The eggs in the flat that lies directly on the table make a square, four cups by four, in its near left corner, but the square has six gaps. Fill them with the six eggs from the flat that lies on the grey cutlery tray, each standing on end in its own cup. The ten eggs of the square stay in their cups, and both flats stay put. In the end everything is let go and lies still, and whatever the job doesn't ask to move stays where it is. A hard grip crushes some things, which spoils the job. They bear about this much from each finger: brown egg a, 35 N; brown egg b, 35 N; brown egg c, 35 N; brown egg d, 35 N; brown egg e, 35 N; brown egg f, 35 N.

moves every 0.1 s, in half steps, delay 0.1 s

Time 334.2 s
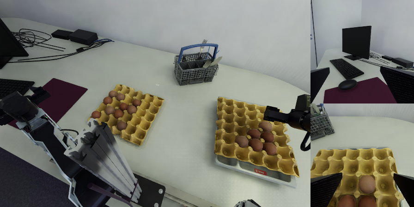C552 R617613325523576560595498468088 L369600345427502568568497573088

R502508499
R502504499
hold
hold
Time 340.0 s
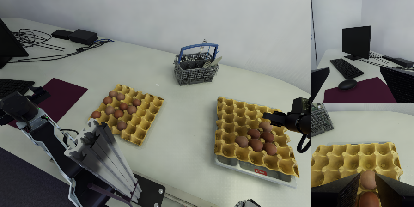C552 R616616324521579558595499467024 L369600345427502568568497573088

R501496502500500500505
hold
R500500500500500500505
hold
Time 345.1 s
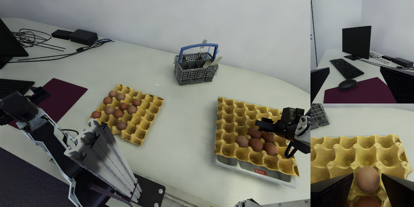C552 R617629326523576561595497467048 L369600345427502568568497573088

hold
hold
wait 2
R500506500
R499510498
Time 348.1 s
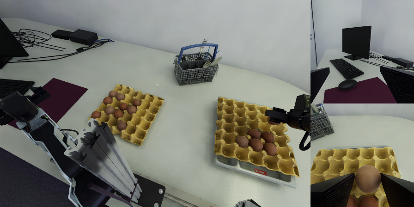C552 R617612326523576560594498467044 L369600345427502568568497573088

R501494497
R502494499
R502494499
R502496499
hold
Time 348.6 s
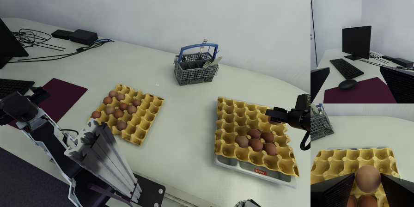C552 R617612325523577560594498467044 L369600345427502568568497573088

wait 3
R496498506500498500500
R490496523500492500500
R477490552500482500500
R459488584498472501500
R441490608498466501500
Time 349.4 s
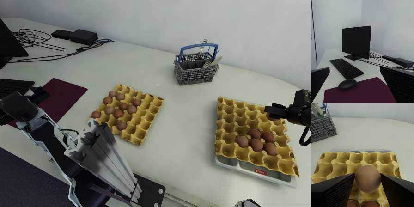C552 R613610333518577562597498475044 L369600345427502568568497573088

R419492625498458501500
R396494638498452501500
R369498646498448501500
R340504647500444500500
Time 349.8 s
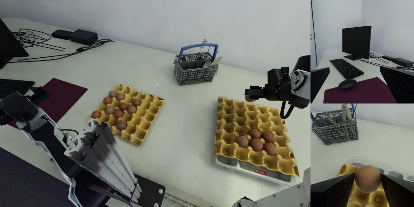C552 R595608358499577564600498504044 L369600345427502568568497573088

R310512641498442501500
R284520625498440501500
R262526606500438500500
R246532580498440501500
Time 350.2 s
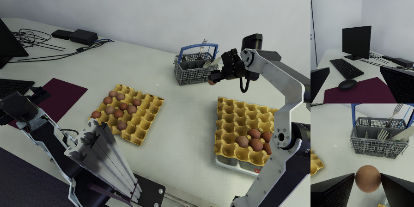C552 R555610381475577559591498541044 L369600345427502568568497573088

R237538551498440501500
R239542522500442500500
R248546495500446500500
R265546472500450500500
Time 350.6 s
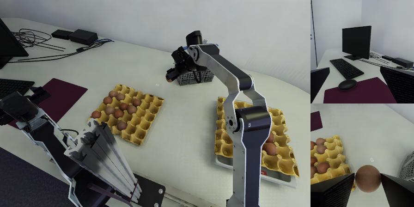C552 R506616386456577545569498572044 L369600345427502568568497573088

R288544455500454500500
R319540447500462500500
R356534448500470500500
R394528457500476500500
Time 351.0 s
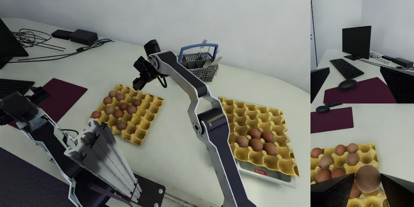C552 R470623377445577532549498587044 L369600345427502568568497573088

R435520471500484500500
R472510489500494500500
R493504498
R496502500
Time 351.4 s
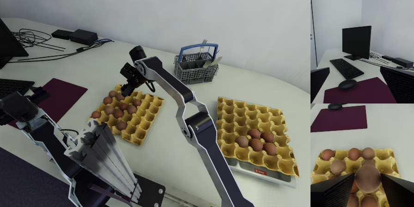C552 R462625373443577529543498590044 L369600345427502568568497573088

R497504499
R497504497
R497506497
R497504499
hold
R504508500
R511514500
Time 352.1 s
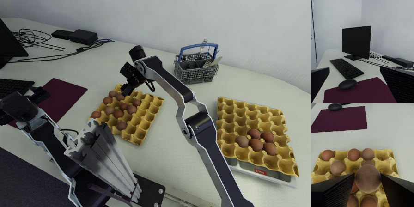C552 R462625373443577529543498590044 L369600345427502568568497573088

R508540499
R507556502
R504562500
R504562499
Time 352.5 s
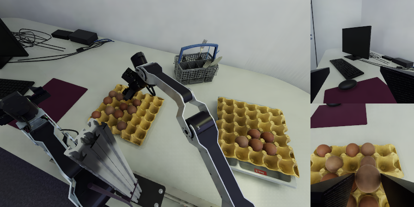C552 R463635373444578528543498590044 L369600345427502568568497573088

R502550499
R503542501
R503530501
R503522501
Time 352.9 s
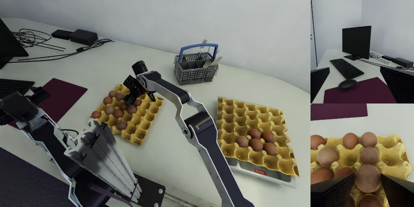C552 R463642373443578528543498590044 L369600345427502568568497573088

R503514503
R503512501
R503508501500500500514
R503506501500500500506
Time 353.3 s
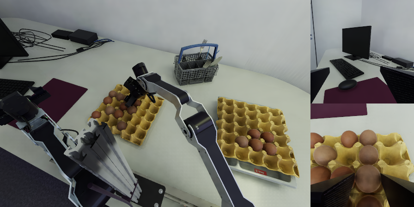C552 R463644373443577529543498590047 L369600345427502568568497573088

R503504501
R503504501
R503504501
R503504501
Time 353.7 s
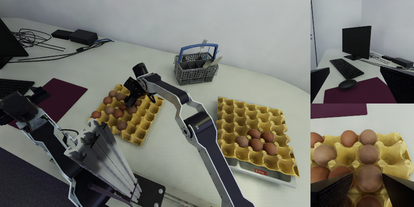C552 R463644373443577529543498590050 L369600345427502568568497573088

hold
R500496500
R498490501
R498480501
R498472501
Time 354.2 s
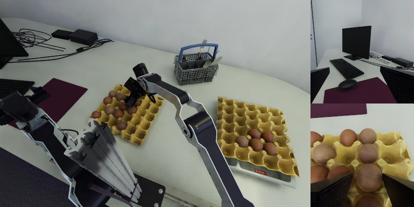C552 R463644373443577528543498590050 L369600345427502568568497573088

R498460501
R498450501
R498458501
R497472503
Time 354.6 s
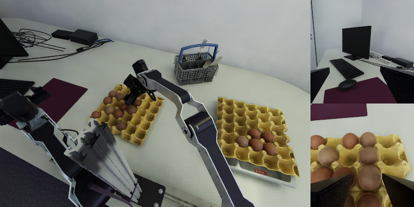C552 R463638373444578528543498590050 L369600345427502568568497573088

R497488499
R497494499
R497494499
R497494499
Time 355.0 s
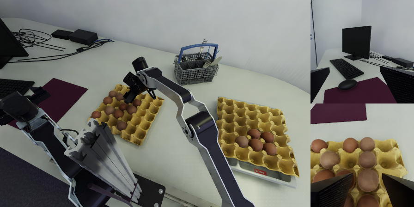C552 R463637374443577529543498590050 L369600345427502568568497573088

R497496499
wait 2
R508496503500502500500
R531492514500508500500
R562480528501514502500
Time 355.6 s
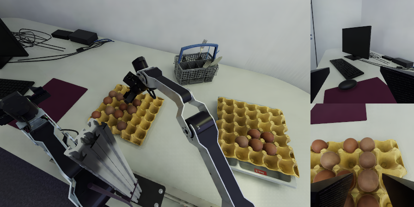C552 R464637374444577529543498590050 L369600345427502568568497573088

R604470542501522504500
R640462552501528504500
R666456548501534504500
R688452538503538503500
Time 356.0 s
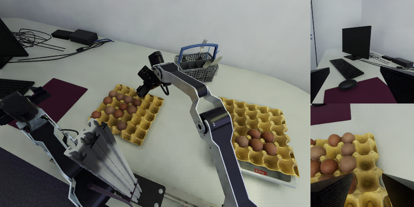C552 R488631383448576538558498582050 L369600345427502568568497573088

R705448522504542505500
R721448501504546505500
R730452479504548505500
R730456453503550503500
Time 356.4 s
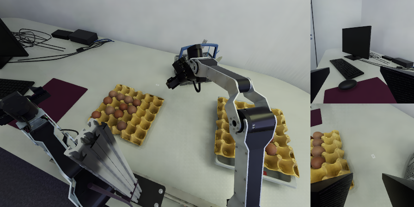C552 R530622385460574554579498561050 L369600345427502568568497573088

R725462427505552502500
R711466402506552504500
R694474381506552504500
R674484367505550502500
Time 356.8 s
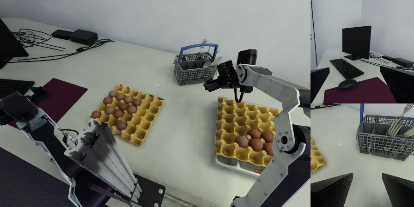C552 R573616369480571567595498530050 L369600345427502568568497573088

R649492358507550502500
R624500354507548502500
R601506355504546500500
R580512361504542500500
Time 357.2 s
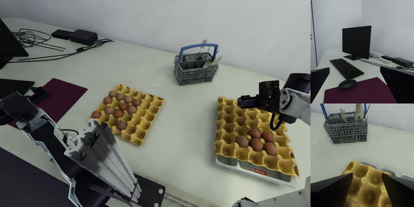C552 R600616343503569573600498498050 L369600345427502568568497573088

R559516373506538500500
R543520387506536500500
R529520403504530499500
R519516422504524499500
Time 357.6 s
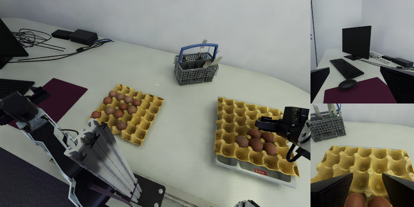C552 R610619321520566572597498475050 L369600345427502568568497573088

R511512444504518499500
R505506468502510499500
R503502486
R502500495
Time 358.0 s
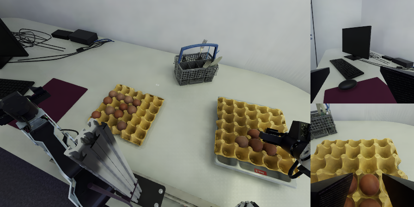C552 R612621313526565571594498467050 L369600345427502568568497573088

hold
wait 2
R502512499
R504524500
R504522499
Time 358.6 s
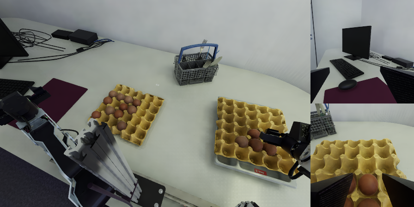C552 R613621313527564572594497467050 L369600345427502568568497573088

R501526497
R500522500
R500522500
R498520501
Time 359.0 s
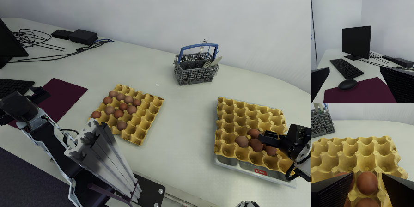C552 R613625313527564571594497467050 L369600345427502568568497573088

R500520500
R500520500
R498516501
R498512501
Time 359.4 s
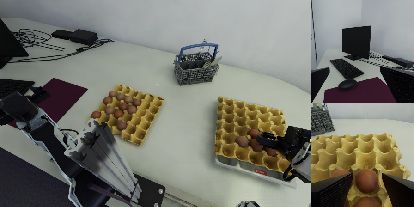C552 R613628313527565571594498467050 L369600345427502568568497573088

R501510502
R500508500
R498506501
R498504501
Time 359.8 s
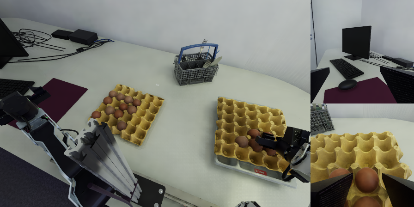C552 R613629313527565571594498467050 L369600345427502568568497573088

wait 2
R500502500500500500495
R500502500500498500495
R500502500500500500490
R500500500500500500490
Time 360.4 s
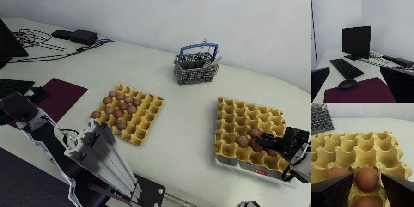C552 R613629313527565571594498467043 L369600345427502568568497573088

R500500500500500500490
R500500500500500500490
R500500500500500500495
R500500500500500500495
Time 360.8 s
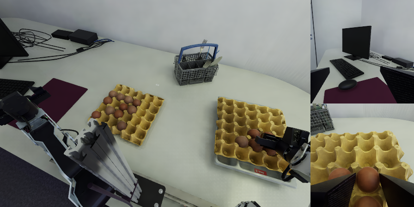C552 R613629313527565571594498467040 L369600345427502568568497573088

R500494500500500500495
R501490502500500500505
R503482501
R501476502
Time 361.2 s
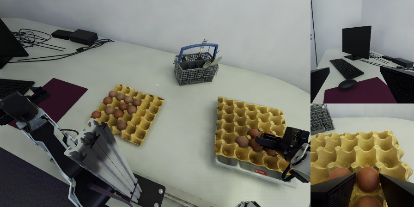C552 R613629313526566571594499467040 L369600345427502568568497573088

R504464505
R504456505
R503448503
R503442501
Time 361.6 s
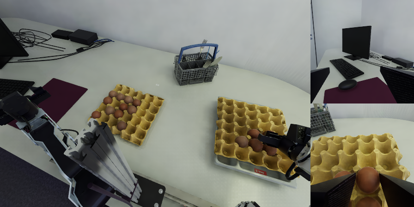C552 R612623313525566570594499467040 L369600345427502568568497573088

R503430501
R503422503
R505444502
R505470502
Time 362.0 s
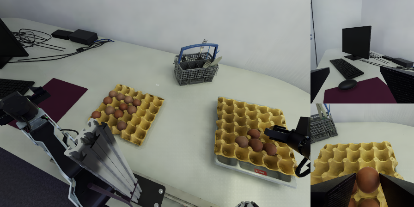C552 R613612314526566571594499467040 L369600345427502568568497573088

R503490501
R502494499
R502496499
hold
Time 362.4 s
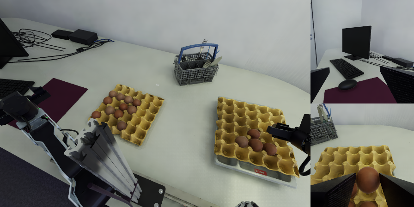C552 R613612313526565571594498467040 L369600345427502568568497573088

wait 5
R498496505500498500500
R495492521500494500500
R489488545500486500500
R478484571499480503500
R465484595499474503500
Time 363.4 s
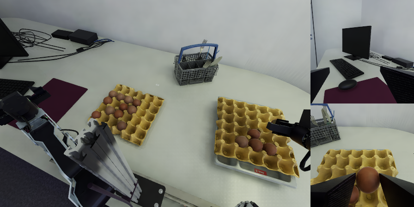C552 R611609320521565573596498474040 L369600345427502568568497573088

R452480617498468501500
R435484632496464501500
R411486647499460503500
R383490658499456503500
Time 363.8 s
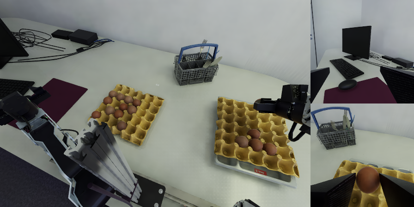C552 R598604344504565576600498497040 L369600345427502568568497573088

R354498661496452501500
R322506658496450501500
R290516646498450501500
R260526628498448501500
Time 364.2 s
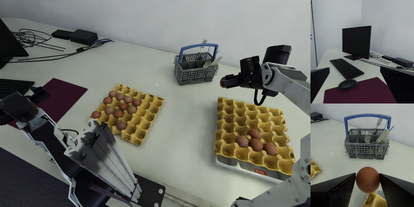C552 R566603373479565573596497530040 L369600345427502568568497573088

R235534601496448501500
R217542571496448501500
R209548538498450501500
R208554504498452501500
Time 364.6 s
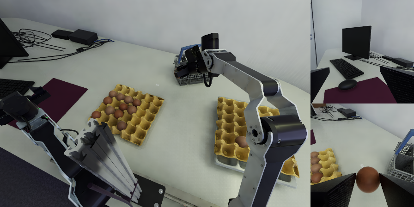C552 R514608388455565562580498560040 L369600345427502568568497573088

R215558472498454501500
R232558444498456501500
R257558424498460501500
R289556413500466500500
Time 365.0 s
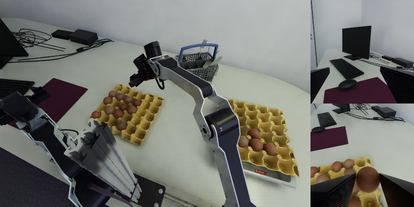C552 R462617379438564545558498581040 L369600345427502568568497573088

R325550412500472500500
R362544420497478499500
R401534437499484498500
R441522463500492500500
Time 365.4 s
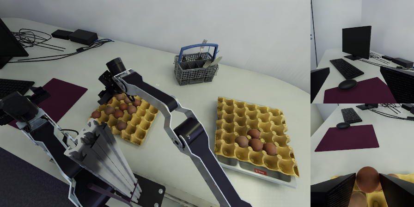C552 R434625363432565534543498590040 L369600345427502568568497573088

R477512485
R495506498
R498504501
hold
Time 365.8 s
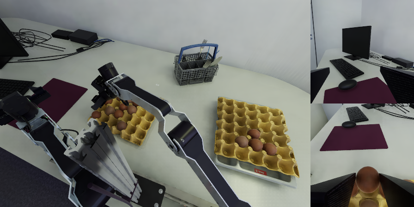C552 R431626361431565533542498591040 L369600345427502568568497573088

R498504501
R498504501
hold
hold
hold
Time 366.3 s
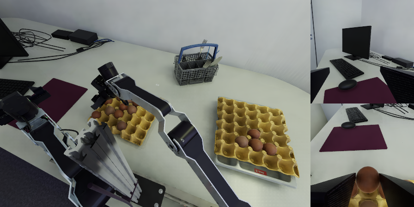C552 R431626361432565534543498590040 L369600345427502568568497573088

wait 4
R502526499
R501552497
R502570495
R504572494
R503558497
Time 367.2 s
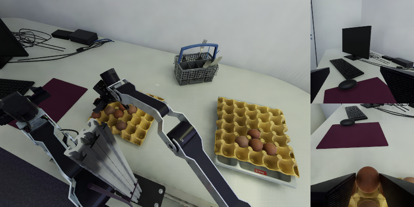C552 R431635361431564534543498590040 L369600345427502568568497573088

R502546499
R500532500
R500522500
R500514500
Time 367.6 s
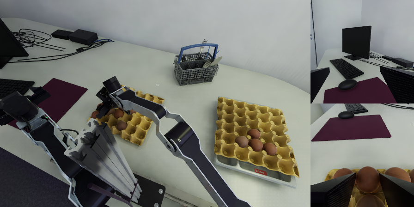C552 R431642361432565534543498590040 L369600345427502568568497573088

R500512500
R500508500500498500514
R500504500500498500510
R503504501499500498505
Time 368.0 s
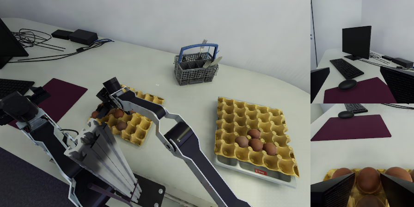C552 R431643361432565534543498590049 L369600345427502568568497573088

R503506501
R502504499
R502506499
R502498499
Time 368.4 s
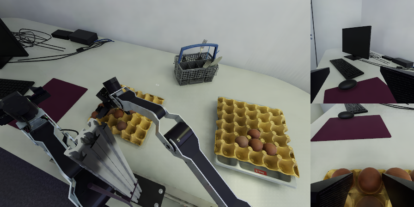C552 R430643361431564534543498590049 L369600345427502568568497573088

R502494499
R501482502
R499472503
R499458503
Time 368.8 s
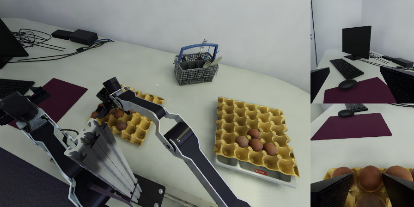C552 R431643361432566533543499590049 L369600345427502568568497573088

R499446503
R499454503
R499472503
R500490500
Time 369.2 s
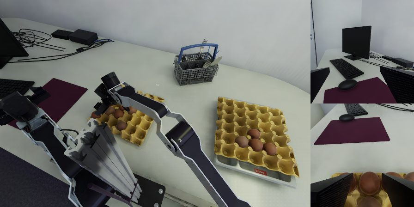C552 R431636361432565534543498590049 L369600345427502568568497573088

R500494500
R498496501
R500496500
hold
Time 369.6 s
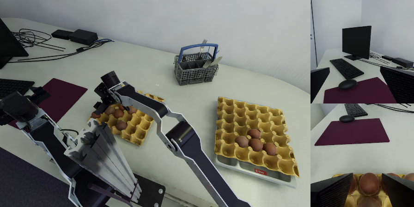C552 R431636361432565533543498590049 L369600345427502568568497573088

hold
R507494508
R535488525500508500500
R582478552499518498500
R632464576499526496500
R677456589496534495500
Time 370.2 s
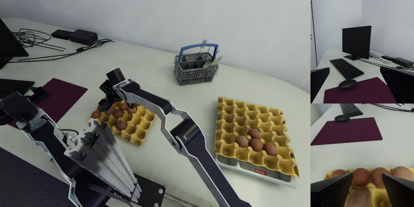C552 R443633368436567538550499587049 L369600345427502568568497573088

R715448587496542495500
R745448571495546493500
R768448546493550492500
R784450516491554493500
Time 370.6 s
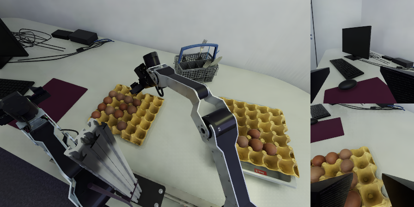C552 R489624384452570553573499568049 L369600345427502568568497573088

R792454479492556495500
R788462442490558495500
R773472407490560495500
R749480377488558496500
